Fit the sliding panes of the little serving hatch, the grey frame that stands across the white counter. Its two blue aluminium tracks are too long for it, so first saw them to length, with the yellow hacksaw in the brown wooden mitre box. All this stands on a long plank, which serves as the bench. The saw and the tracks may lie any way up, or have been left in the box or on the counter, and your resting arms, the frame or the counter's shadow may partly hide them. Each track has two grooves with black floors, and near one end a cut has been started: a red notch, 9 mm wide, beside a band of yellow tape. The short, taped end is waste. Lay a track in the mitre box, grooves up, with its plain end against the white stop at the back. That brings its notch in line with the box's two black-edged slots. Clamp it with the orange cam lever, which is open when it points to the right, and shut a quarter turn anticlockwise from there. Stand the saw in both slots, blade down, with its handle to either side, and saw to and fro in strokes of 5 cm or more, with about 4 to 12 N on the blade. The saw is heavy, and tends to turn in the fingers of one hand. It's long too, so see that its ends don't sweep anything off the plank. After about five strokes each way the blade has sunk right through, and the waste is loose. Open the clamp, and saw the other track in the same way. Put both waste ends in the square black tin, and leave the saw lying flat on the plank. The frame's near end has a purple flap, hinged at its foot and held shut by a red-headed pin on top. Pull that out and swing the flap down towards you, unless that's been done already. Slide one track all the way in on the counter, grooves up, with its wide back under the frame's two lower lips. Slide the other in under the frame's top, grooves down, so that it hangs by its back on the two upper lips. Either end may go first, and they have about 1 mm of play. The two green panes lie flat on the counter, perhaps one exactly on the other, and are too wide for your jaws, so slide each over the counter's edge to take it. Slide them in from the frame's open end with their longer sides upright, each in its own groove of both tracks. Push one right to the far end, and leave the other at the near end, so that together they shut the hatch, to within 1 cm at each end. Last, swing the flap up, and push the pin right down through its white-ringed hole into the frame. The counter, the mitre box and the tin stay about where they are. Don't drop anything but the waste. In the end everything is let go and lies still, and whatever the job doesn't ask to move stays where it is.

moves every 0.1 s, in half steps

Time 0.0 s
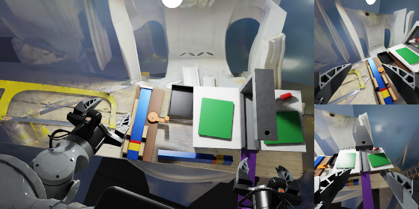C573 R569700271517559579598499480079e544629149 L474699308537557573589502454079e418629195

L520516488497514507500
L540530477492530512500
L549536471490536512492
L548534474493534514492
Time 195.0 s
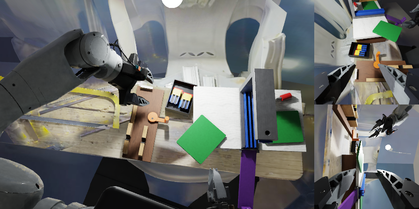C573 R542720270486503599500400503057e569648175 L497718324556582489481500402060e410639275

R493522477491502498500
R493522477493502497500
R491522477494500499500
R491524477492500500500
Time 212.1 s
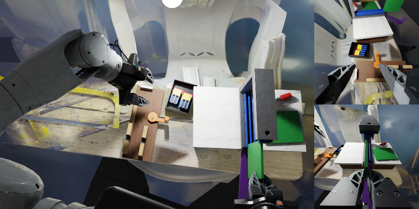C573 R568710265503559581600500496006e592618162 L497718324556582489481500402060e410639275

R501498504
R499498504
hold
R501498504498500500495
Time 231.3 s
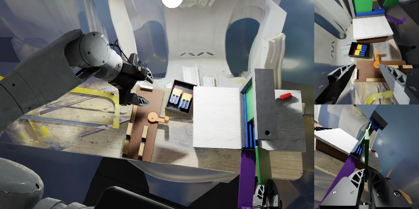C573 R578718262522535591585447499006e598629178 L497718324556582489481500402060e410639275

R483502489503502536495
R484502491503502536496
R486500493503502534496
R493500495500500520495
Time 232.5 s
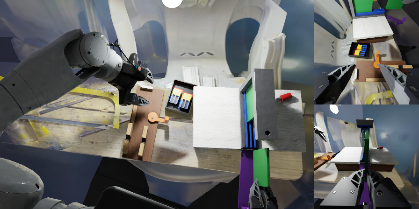C573 R571718262505536593600499495006e601625179 L497718324556582489481500402060e410639275

R504500499
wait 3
R499502506
R496506511498498500496
R497504515
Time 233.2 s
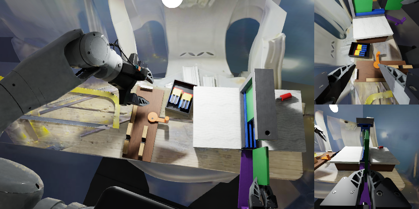C573 R571718263504537593600499496006e601625179 L497718324556582489481500402060e410639275

R501500514
R500500510
R499500506
R503500504
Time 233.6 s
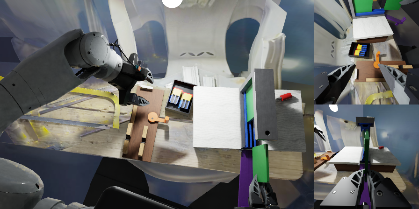C573 R571718264504537593600499496006e601625180 L497718324556582489481500402060e410639275

R501500504
R499500504
R499500504
R497500505
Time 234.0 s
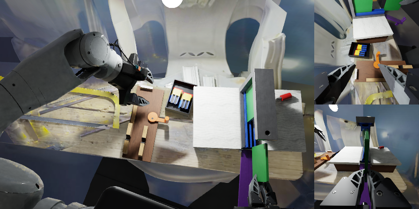C573 R571718264504537593600499496006e601626180 L497718324556582489481500402060e410639275

R501498504
R503498505
R504498507
R502498510
R502498508
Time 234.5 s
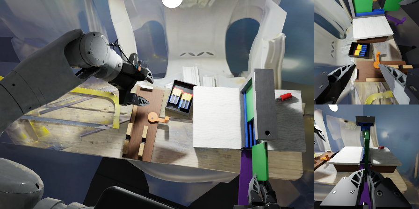C573 R571718265504537593600499496006e601626180 L497718324556582489481500402060e410639275

R501498504
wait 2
R500502502
R500506502
R503504504
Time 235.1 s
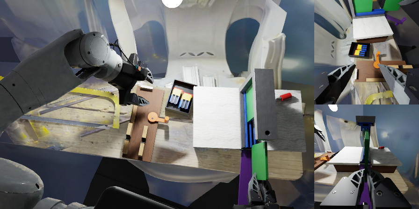C573 R571719266504537593600500496006e601626180 L497718324556582489481500402060e410639275

R503500505498502500495
R505500503
R505502503
R504502501
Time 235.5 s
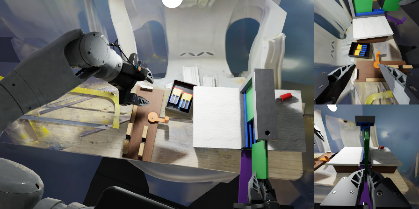C573 R571719266504538593600500495006e601626180 L497718324556582489481500402060e410639275

R502502502
R500502502
hold
R501500504496500499495
R503498504494500499495
R504498501
hold
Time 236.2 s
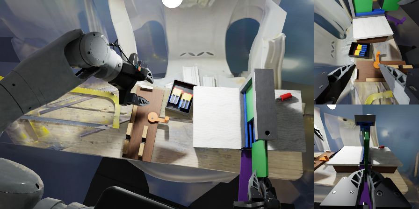C573 R571718267504540592600500495006e602625181 L497718324556582489481500402060e410639275

hold
hold
R502498512496500499495
R502496522492500500495
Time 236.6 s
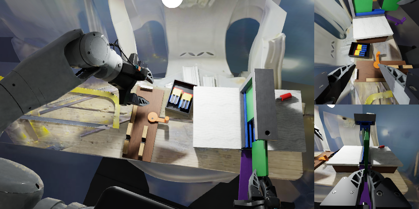C573 R571718268504542591600499495006e602625181 L497718324556582489481500402060e410639275

R503494534
R503494542498500500495
R501496547
R502496551
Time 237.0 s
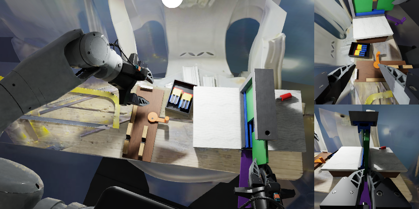C573 R571718276504545589600500496006e603626183 L497718324556582489481500402060e410639275

R501496547
R502498540
R501498533
R502498520
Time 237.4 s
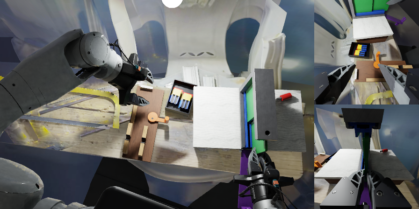C573 R571718283504544590600500496006e602628186 L497718324556582489481500402060e410639275

R501500516
R502500518
R502500518
R501500516
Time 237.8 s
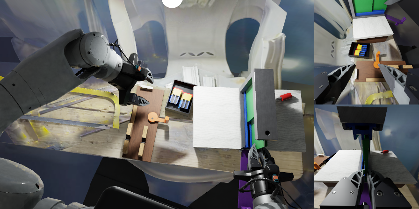C573 R572717286504544590600500496006e602629186 L497718324556582489481500402060e410639275

R501500514
R503500514
R503500514
R502500510
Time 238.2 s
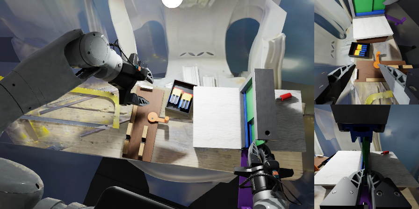C573 R572717288504544590600500496006e602630187 L497718324556582489481500402060e410639275

R501500506
hold
hold
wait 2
R500500500500500500514
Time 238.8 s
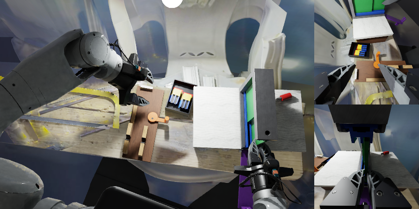C573 R572717289504544590600500495007e602630187 L497718324556582489481500402060e410639275

R500500500500500500513
R500500500500500500510
hold
hold
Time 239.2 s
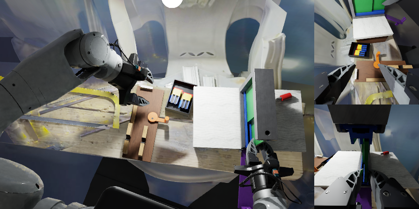C573 R572717289504544590600500495018e602630187 L497718324556582489481500402060e410639275

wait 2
R500502469498496500500
R500506439498494500500
R498510423496492499500
R502520432491480498495
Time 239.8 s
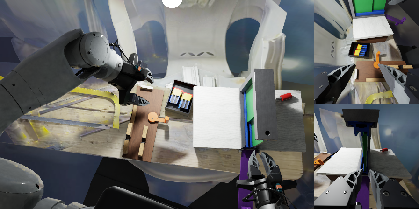C573 R572718279499545589600500501017e604625185 L497718324556582489481500402060e410639275

R513526444489468496495
R526532450489464494494
R528534456491464494500
R528540456491466494495
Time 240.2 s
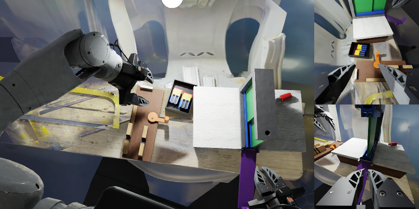C573 R575725269477551583596498528010e607620185 L497718324556582489481500402060e410639275

R526544456489466494500
R526548456489464494500
R528550457491464496500
R524556458491466496496
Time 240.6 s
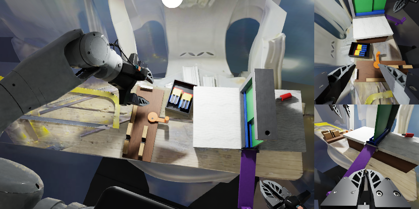C573 R579735260458558570585499552003e607622188 L497718324556582489481500402060e410639275

R523560461491468494500
R516536476495480497500
R505542485498486498500
R496560480496484499500
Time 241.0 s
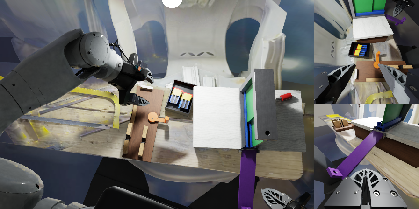C573 R581744254449561560576500565000e604629191 L497718324556582489481500402060e410639275

R495546487496490499500
R489542498
R477554499
R454542497
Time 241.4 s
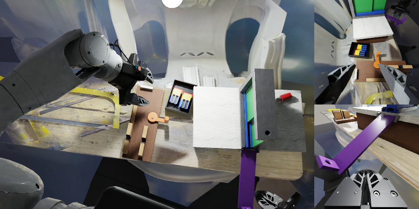C573 R578754254448562558574500567000e599637195 L497718324556582489481500402060e410639275

R447518499
R462482483
R475456468500500502500
R494444462500502502500
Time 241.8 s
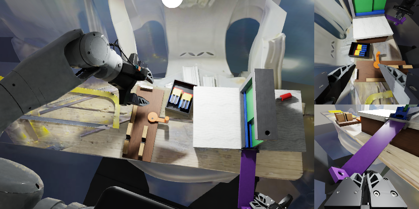C573 R573750252449562560575499566000e601633191 L497718324556582489481500402060e410639275

R493440465501504504500
R490436473506504507500e521450463
R488436480508504509500e516454468
R490436490508506509500
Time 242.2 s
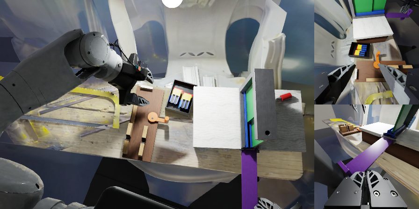C573 R573737249450557565578499562000e605623185 L497718324556582489481500402060e410639275

R489434496508506509500
R489434506508506511500
R488434513510506510500
R488436521512506508500
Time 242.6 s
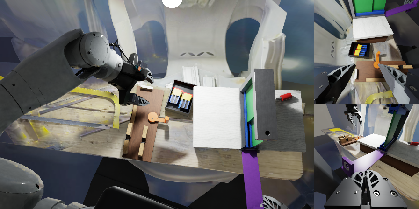C573 R573724251451550571582499557000e609615184 L497718324556582489481500402060e410639275

R489438527510506510500
R491442535510506510500
R494446540512508510500
R498450547514510509500
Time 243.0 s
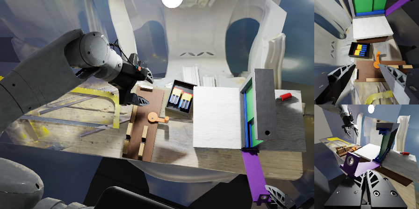C573 R572713258452541578585500552000e610611184 L497718324556582489481500402060e410639275

R498456551516510509500
R500464559514510507500
R501470565511512504500
R500472567507512503500
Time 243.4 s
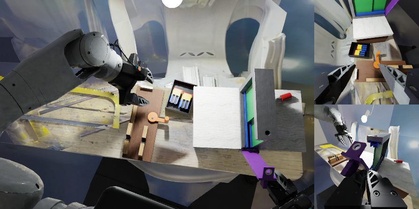C573 R573707269457534584589500545000e610612185 L497718324556582489481500402060e410639275

R499474566504512501500
R498480541504506501500
R498486531502504502500
R501492533500506500500e493512495
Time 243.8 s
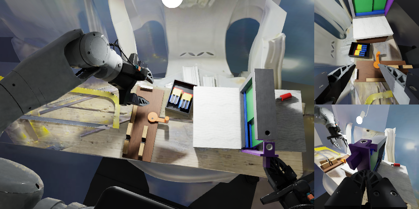C573 R573705278462533586591500541000e610613185 L497718324556582489481500402060e410639275

R499488537502506502500e493514495
R498492529
R497496517
R500496510
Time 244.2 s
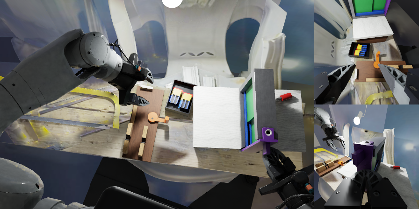C573 R573704282463533587592500539000e609615185 L497718324556582489481500402060e410639275

R504494497
R506494491
R507496484
R503502483
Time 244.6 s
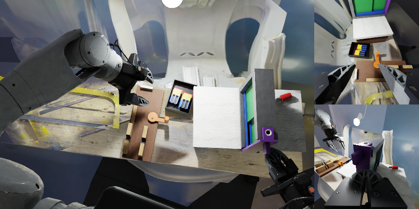C573 R574703281463531588592500539000e609614185 L497718324556582489481500402060e410639275

R503502483
R501502484
R503504483
R500502482
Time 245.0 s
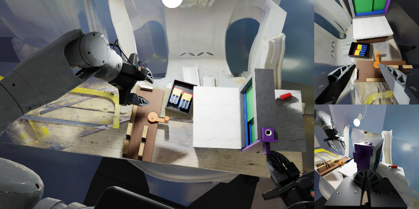C573 R575703279463531588592500539000e610613184 L497718324556582489481500402060e410639275

R501504485
R498504490
R497502495
R497502495
R497502495
R497502495
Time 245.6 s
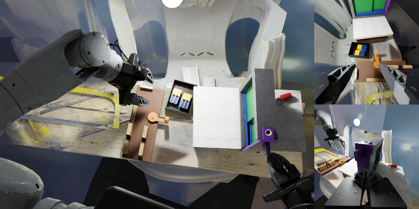C573 R575703277463532588592500539000e610613184 L497718324556582489481500402060e410639275

R497502496
hold
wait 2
R521510512491512504514
R542520526481524508506
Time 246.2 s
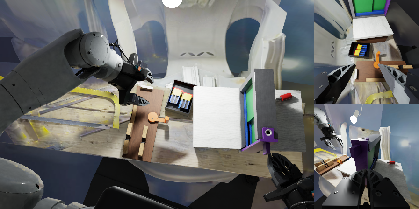C573 R578706278468536588594504533005e610613184 L497718324556582489481500402060e410639275

R548516537479528508500
R550512543479526508500
R548510543481526508506
R546506546481526508506
